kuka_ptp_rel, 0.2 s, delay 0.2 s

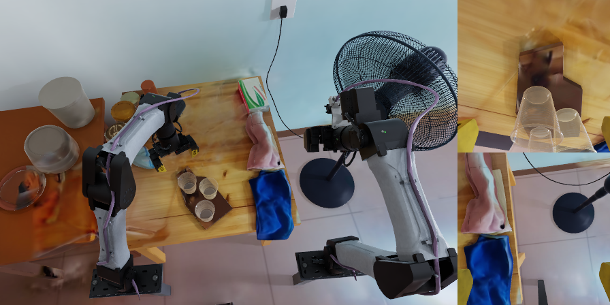R joints 5 70 81 -70 2 4, 281 -293 253, 51 1 -86, 0 -100 -1, 94. L joints -22 123 107 -83 9 -47, 340 146 83, -20 -8 -98, 44 -90 -1, 93. Camera -99 -6 903, 49 -2 -87, -7 -100 -2

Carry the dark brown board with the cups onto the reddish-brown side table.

R: GRIP(94.4)
L: PTP_REL {A1 -0.04, A2 -0.13, A3 -0.22, A4 0.19, A5 -0.13, A6 0.26}
L: GRIP(93.9)
